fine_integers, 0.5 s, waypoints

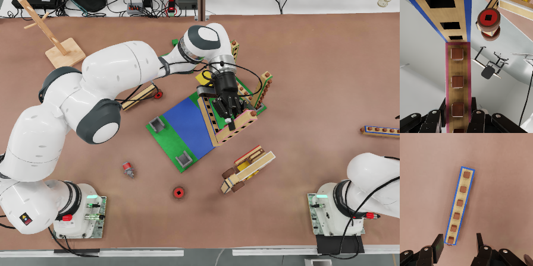R 286 -798 138, -7 8 -99, -99 -16 6, 51. L 196 -92 343, -97 -20 -12, 23 -79 -56, 32. Camera -87 15 1036, 35 1 -94, -1 -100 -1
28587,-79833,13761,-23801,20243,1600,5121,19593,-9238,34349,-19939,-8456,18887,3234

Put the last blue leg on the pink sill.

28280,-87358,10358,-21545,22944,359,5178,19276,-10337,34256,-17474,-10174,17716,0
